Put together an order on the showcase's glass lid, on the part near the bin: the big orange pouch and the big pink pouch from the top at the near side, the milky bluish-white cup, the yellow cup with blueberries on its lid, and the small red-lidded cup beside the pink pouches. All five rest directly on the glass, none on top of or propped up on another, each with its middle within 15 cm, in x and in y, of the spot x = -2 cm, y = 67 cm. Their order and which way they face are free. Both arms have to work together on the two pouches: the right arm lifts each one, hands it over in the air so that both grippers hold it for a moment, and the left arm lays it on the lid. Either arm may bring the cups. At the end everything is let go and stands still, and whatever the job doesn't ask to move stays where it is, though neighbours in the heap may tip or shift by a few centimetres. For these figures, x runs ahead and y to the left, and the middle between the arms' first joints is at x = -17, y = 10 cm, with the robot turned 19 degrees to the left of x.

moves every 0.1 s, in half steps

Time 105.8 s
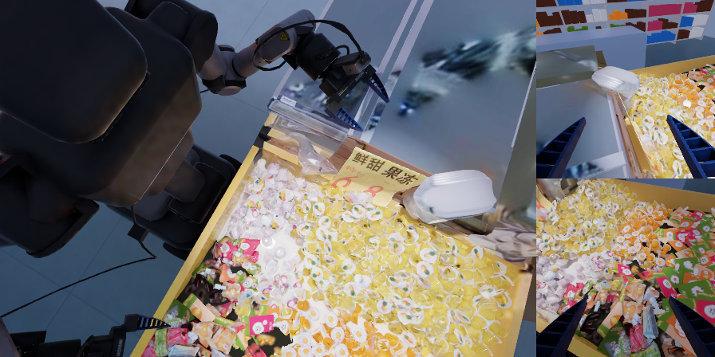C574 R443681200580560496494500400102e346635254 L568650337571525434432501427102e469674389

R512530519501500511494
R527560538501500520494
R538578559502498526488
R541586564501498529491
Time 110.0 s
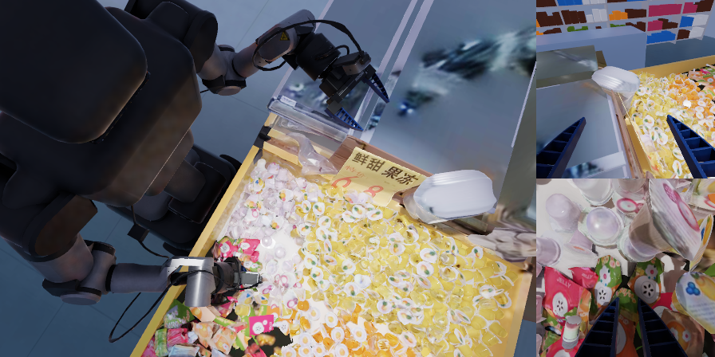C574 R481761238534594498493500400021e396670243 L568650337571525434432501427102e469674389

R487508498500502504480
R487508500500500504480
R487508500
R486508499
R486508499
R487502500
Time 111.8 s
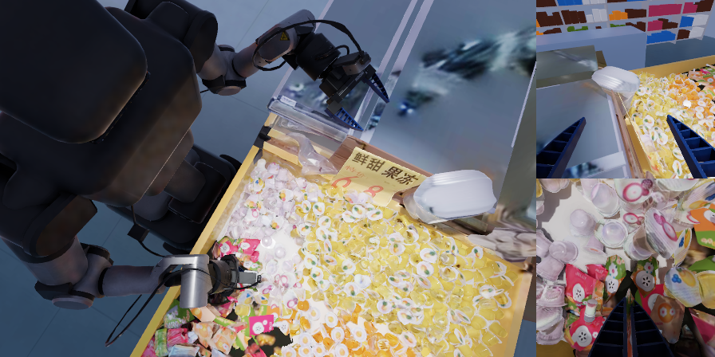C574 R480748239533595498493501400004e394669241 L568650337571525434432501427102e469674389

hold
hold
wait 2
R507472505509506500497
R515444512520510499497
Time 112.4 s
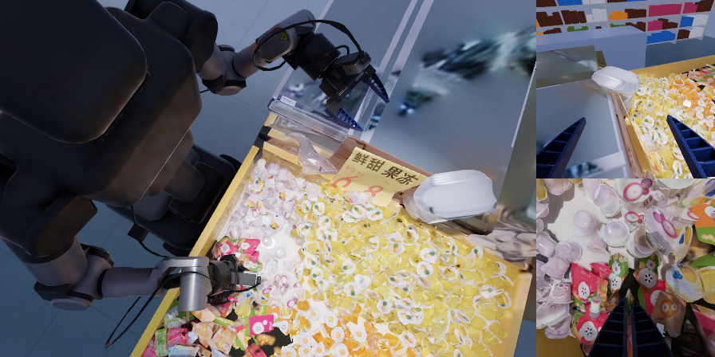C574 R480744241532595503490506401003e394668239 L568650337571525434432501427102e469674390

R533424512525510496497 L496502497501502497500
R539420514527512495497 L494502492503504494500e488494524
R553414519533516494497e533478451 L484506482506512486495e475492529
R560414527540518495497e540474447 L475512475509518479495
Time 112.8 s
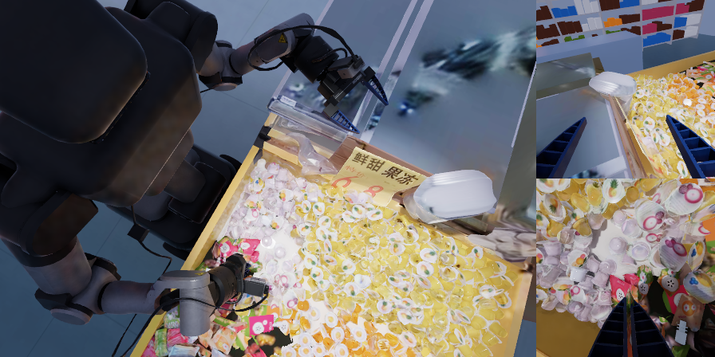C574 R488727247536591523480532407003e400666233 L566650334569521431428511431099e466674393

R569410525542518494497 L468520465512522471488
R575408535547520495497 L460520453517528464490
R582404540551522494497e551488480 L452526448518532461485e469490527
R583402542553524493497e545484479 L451524446520534456489e479488529
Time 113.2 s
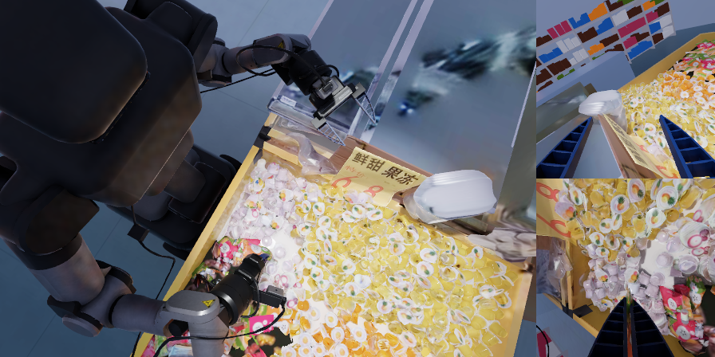C574 R504707256544575548469564429003e410664229 L557653324557512419423542452082e460673396

R579406538549522495497 L449530446520536456485
R580404541551522494497 L450524443520536456490
R582402545554524494498 L451524445520536456486
R581402546554524494497e533496503 L449522441519536454490
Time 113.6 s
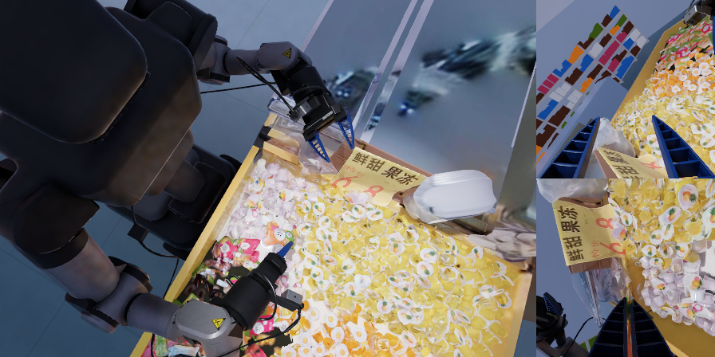C574 R520686265557551565462586466003e419664231 L546658312537509408436574481063e461672397

R576406546551520494498e527496504 L452520444518534457486
R568420539546518496498 L451518446519534458490
R563422539543518496498 L458514454516530462489
R560426536540516495498 L462514457514528466493
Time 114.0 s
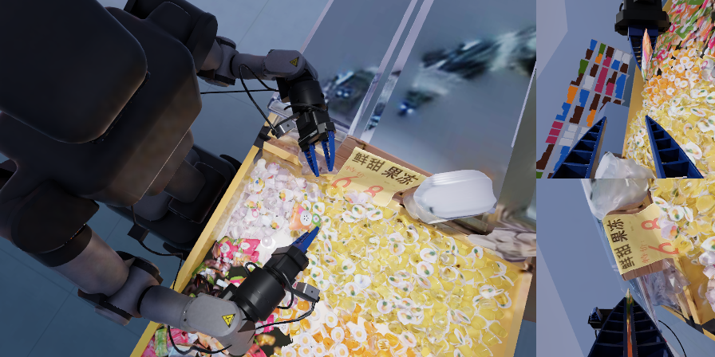C574 R534668273567527569462593501003e424665235 L537662302518513403460592504047e466673396

R534458521523508497498 L480508474509516482500
R511488508506502499498 L495500491503504496500
hold
hold
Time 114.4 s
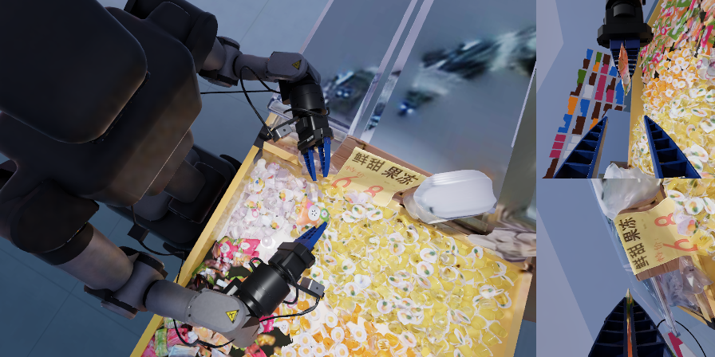C574 R537665275569522569463593508003e426666237 L535662300515514402465593508045e468673395

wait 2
L480496474501502497500
L462490450503502496500
L459488440
L467490441503502496500
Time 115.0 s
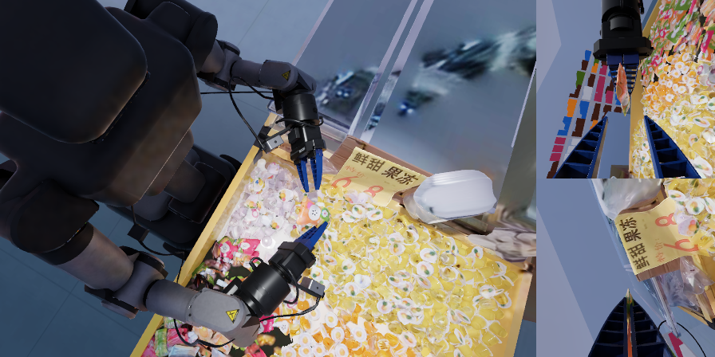C574 R537665275569522569463593508003e426666237 L529661291515516402466594510045e467674392

L477494444
L488496447
L499502451
L503506451
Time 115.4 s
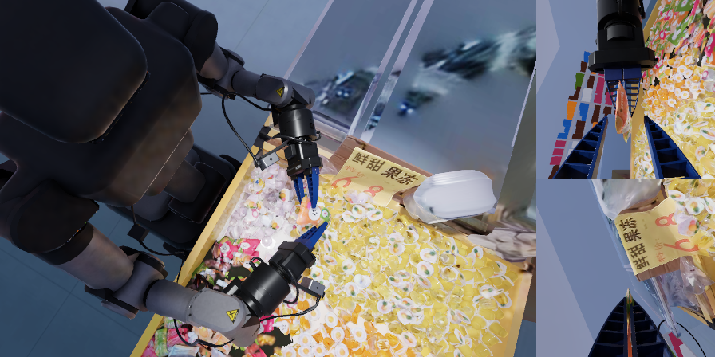C574 R537665275569522569463593508003e426666237 L528661280514517402467594511045e469675386

L503504471500502500460e516500492
L500500491500502500460e510496506
L500502500500500500469
L497502499500500500489
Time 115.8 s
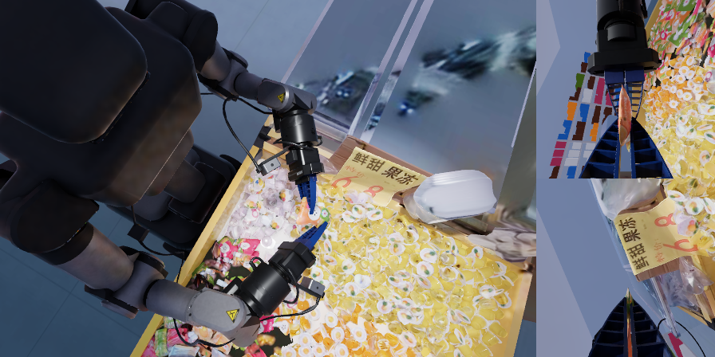C574 R537665275569522569463593508003e426666237 L528661278514516402468594511009e471675385

L497502499500500500491
L497502499500500500492
L497502499500500500492
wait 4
R497498499500500500540
R497498499500500500540
R474500477497500499540 L501492527
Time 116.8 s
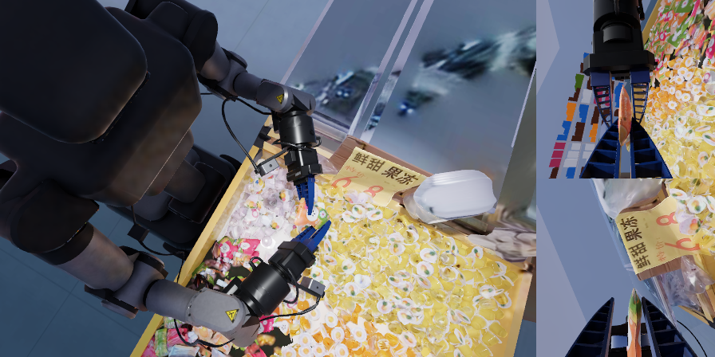C574 R536664274569521569464593508041e425665237 L527662278513516402468594511008e470675386

R452500455494498501540 L499484555
R435518450481494503537 L510488576502492499492e481482558
R430534458471488504521 L518492581504488500492
R423558470455482505500e453466441 L531500594509480500492
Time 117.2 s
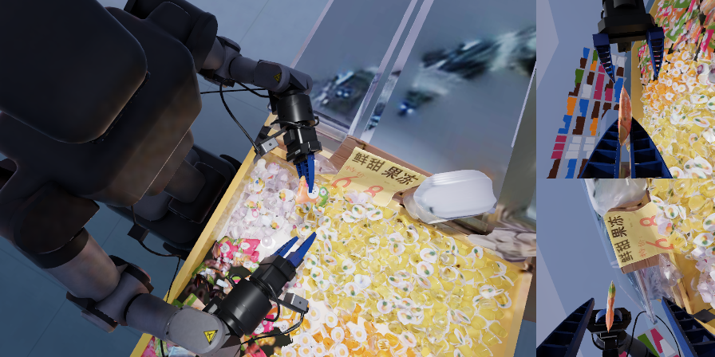C574 R523669266564533569463592490084e417663230 L529660293519519404467594512008e466672396

R423574477444476505500e453458437 L541506603511476499492
R416588486438472508496 L551510613513472500492
R415592484437472508500 L556512620513468500492
R412592487437472508495 L556512624513466500492
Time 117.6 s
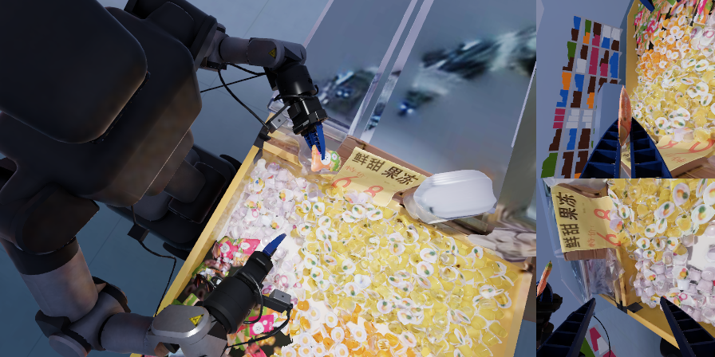C574 R507686262550565558465576445080e409655220 L539663316538528412464592513008e457667406

R412590487437472508500e464450453 L556512624513466500492
R410588488437470508500e469446453 L556512624515468499492
R410590484434468508500 L557512626515468499492
R412590492440472511495 L558512628515466499492
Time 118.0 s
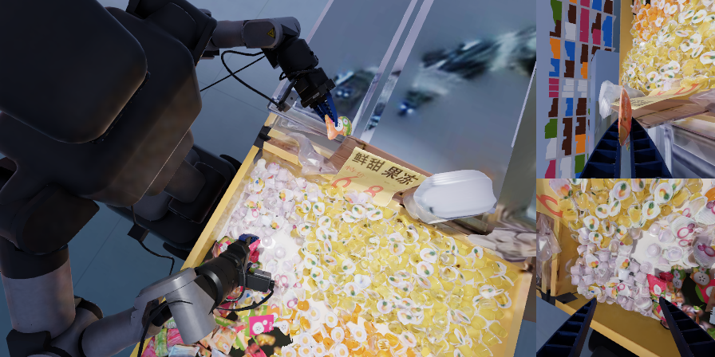C574 R490705258537588529477539411077e405649214 L550666342557537426460591514008e451662412

R414592495448478516495 L558512628515466499492
R420602506459488526500e525512509 L558510628515466499492
R429608515469500532500e543528522 L558510628514466497492
R439612514478510536500 L557508626514468497492e502496504
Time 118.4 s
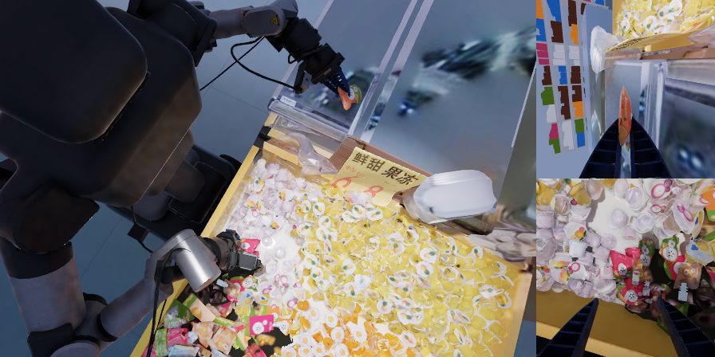C574 R474727258518598504477508403074e410653217 L561670368572544446457589515008e449659414

R446614517489518540500 L555510627513468500492
R453604513493520538500 L555506622512468498492
R458592511491520534500 L553506619512468498492
R478552505494510519500 L548514604512474498492
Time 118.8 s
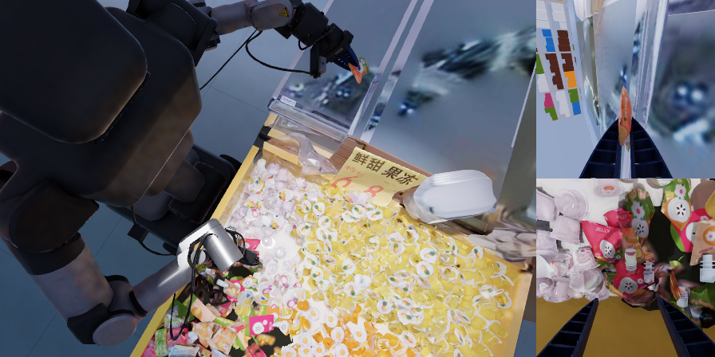C574 R465746261494600498463495407074e419660226 L571674392581549468453587514008e451659415

R493516499497500506500 L543520590510478497492
L532534569505484497492
L523542553504492498492
L514550535
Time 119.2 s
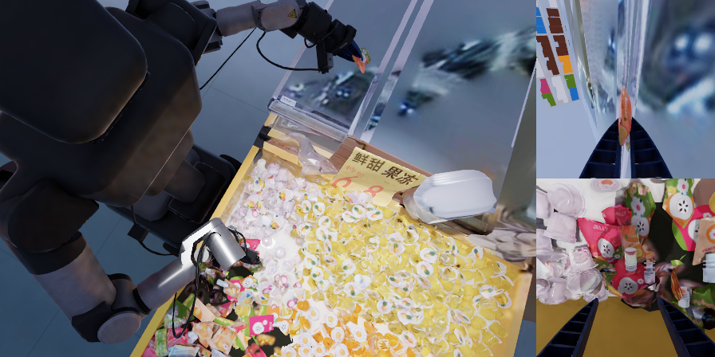C574 R465747261492600497463494407074e421660226 L577683406584549478453587514008e453660414

L509548522
L507542510
L505534506
L506514503498498496522
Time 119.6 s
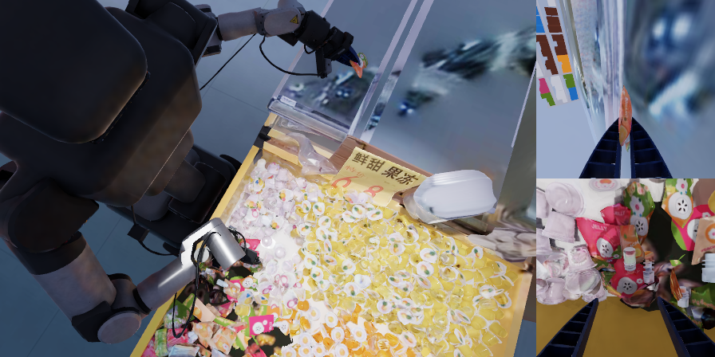C574 R465747261492600496464494407074e421660226 L578691408584549478453587513011e454661413

L504502503497498499522
L503498501500498500516
L503494501
L503494501
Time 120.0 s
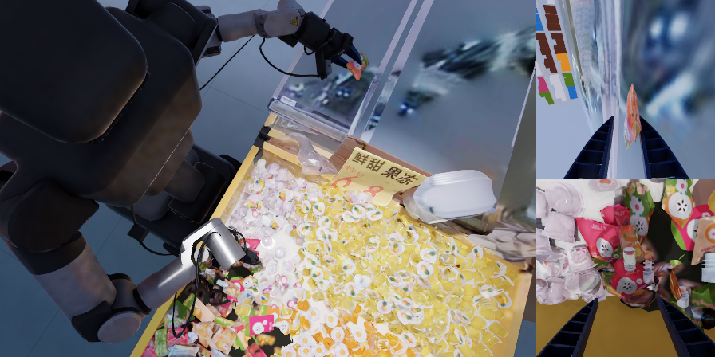C574 R465747261492600496464494407074e421660226 L578692408584549479452587513029e454662413

L503494501
L503496501
L503496501
L501496502
L501496502
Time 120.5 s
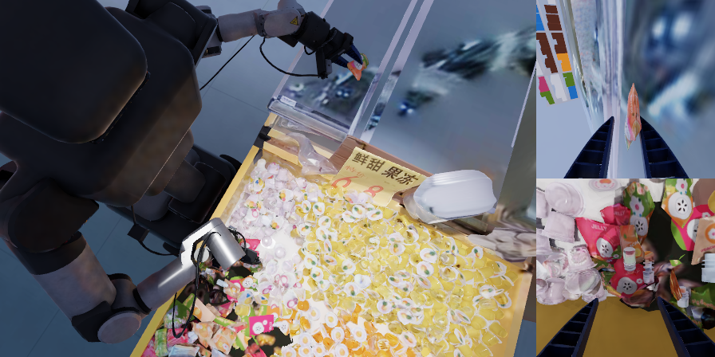C574 R465747261492600496464494407074e421660227 L578691408585549479453587513029e454662412

hold
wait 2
R497524499495506503500
R494550501488510507500
R493556504488510507500
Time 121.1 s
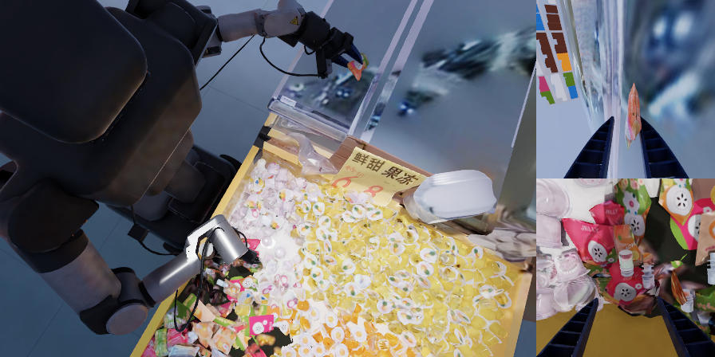C574 R464754260489599491459487409074e422663231 L578691408585549479453587513029e454662412

R497548499489508506500
R503538492493506504500
R506530490e500518530
R508524489e493516526
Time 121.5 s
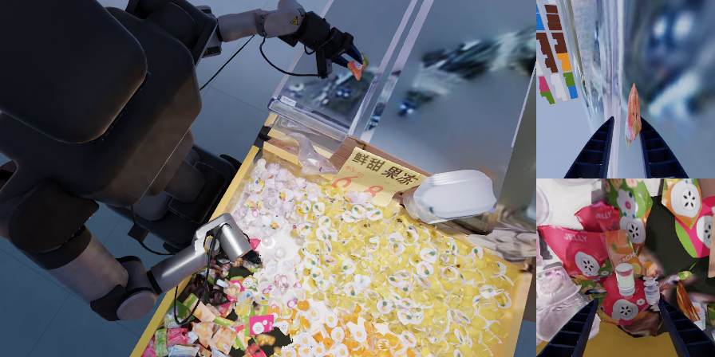C574 R465761259487598487458482411074e424666236 L578691408585549479453587513029e454662412

R502522495
R497522495
R495522494
R493516495497502504460
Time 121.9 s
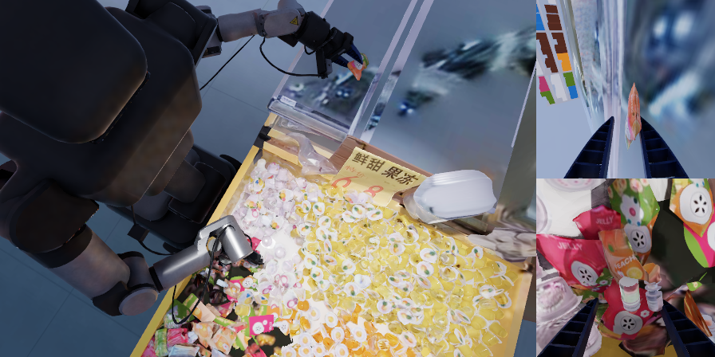C574 R467764258487598487457483411068e425667238 L578691408585549479453587513029e454662413

R490508494497502504460e496506509
R493504499498500501460
R489506506501500502460
R483508511504500503461
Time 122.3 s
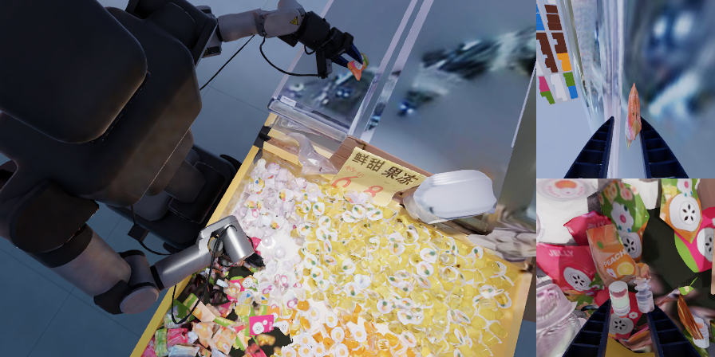C574 R468764256488598485457481412038e425667239 L578691409585549479453587513029e454662413

R483508511504500503462
R483506511504500503463
R484506513504500503463
R485506510
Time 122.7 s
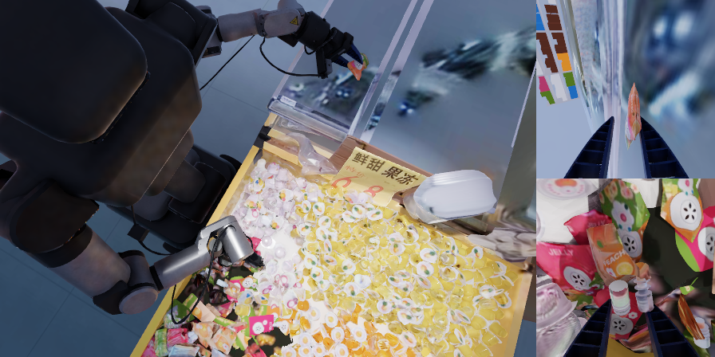C574 R467764256488598485457481412036e424667239 L578691409585549479453587513029e454662413

R485506510
R485506510
R485506510
R485506510
R486506512
R486506512
R485506510
R486506512
R486506512
R486506512
R486506512
R486506512
R485500515
R485494519
R486492521
R487494523504500503468
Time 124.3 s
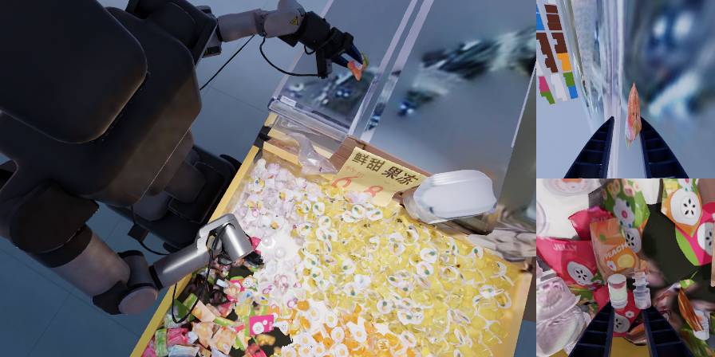C574 R467762258488598485456481412029e424667239 L578691409585549479453587513029e454662413

R489496526504500503471
R490494528504500503473e491510518
R492496527507500501500e484510513
R492500524512502498504
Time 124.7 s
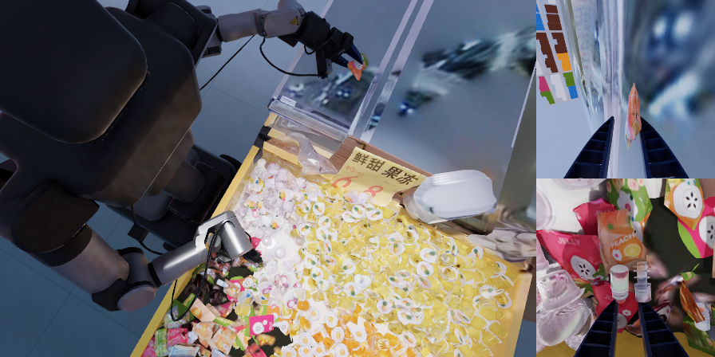C574 R466761260487598487456482412023e422668240 L578691409585549479453587513029e454662413

R494500519523502492508
R495498516530504489508
R498494505535508486507
R499492503542508485506
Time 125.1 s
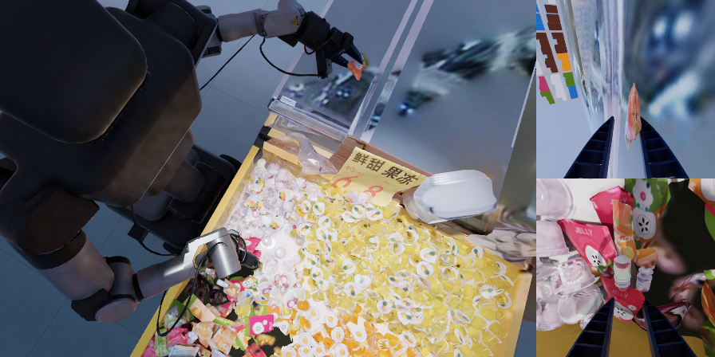C574 R465760264495599511454508412034e413666234 L578691409585549479453587513029e454662413

R499492498541510483507
R499492494536510483505
R498496492520508492500
R498502488
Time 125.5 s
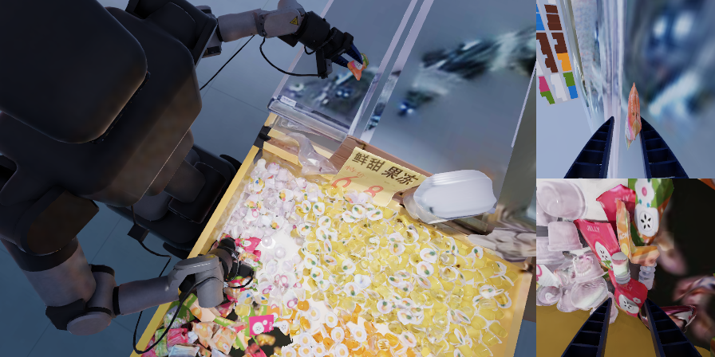C574 R465759264505595532451530418040e405664230 L578691409585549479453587513029e454662413

hold
hold
hold
R503508501
R502518504
